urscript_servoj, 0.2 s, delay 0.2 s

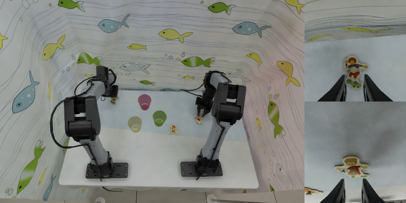R joints -10 122 85 -77 -4 9, 291 -272 39, -39 14 -91, -34 -94 1, 24. L joints 3 105 68 -29 4 8, 421 241 72, 42 -4 -91, -10 -99 0, 26. Camera -108 27 891, 50 -2 -87, -2 -100 2
servoj([-0.1795, 2.1299, 1.4866, -1.3449, -0.0672, 0.1558]) # right
rq_move(192) # right
servoj([0.0547, 1.8318, 1.1936, -0.5055, 0.0620, 0.1422]) # left
rq_move(188) # left

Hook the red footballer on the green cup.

servoj([-0.1790, 2.1522, 1.4331, -1.2697, -0.0639, 0.1483]) # right
rq_move(189) # right
rq_move(190) # left
